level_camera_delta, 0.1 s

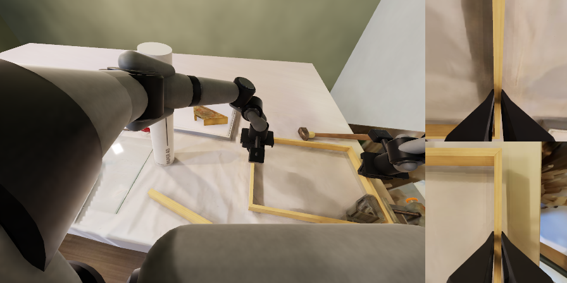R 489 462 319, 11 92 37, 98 -4 -20, 9. L 148 468 395, 3 100 -4, -98 4 21, 9. Base. Camera 495, 1 71 70, 100 -1 0

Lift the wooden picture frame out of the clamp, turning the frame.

R501497499500500500491 L501494499500500500491 B500500500
